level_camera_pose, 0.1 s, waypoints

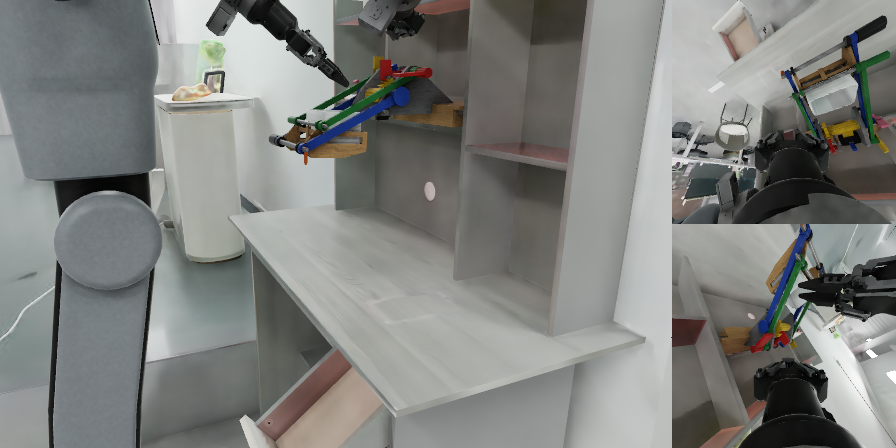R 108 -65 1001, 6 31 95, -84 -50 22, 0. L 12 12 921, 74 68 -1, 8 -8 99, 22. Camera 410, 0 28 96, 100 0 0
R527484500506531595416450522000 L503503480574568499508492599022

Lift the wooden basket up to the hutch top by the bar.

R530488494502522598424437515000 L502503477573568493522486597023
